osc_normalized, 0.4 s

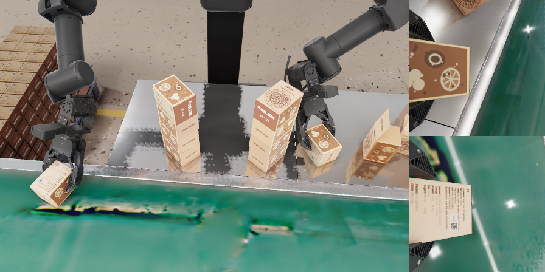R 599 -460 33, 65 -27 -71, -39 -92 -1, 82. L 386 333 34, 61 35 -71, 49 -87 0, 77. Camera 1001 39 859, -60 -7 -80, -10 99 -2

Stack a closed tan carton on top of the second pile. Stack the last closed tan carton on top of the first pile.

[-0.011, 0.029, 0.081, 0.000, 0.003, 0.005, -0.14, -0.001, 0.000, 0.069, 0.002, 0.003, -0.004, -0.08]
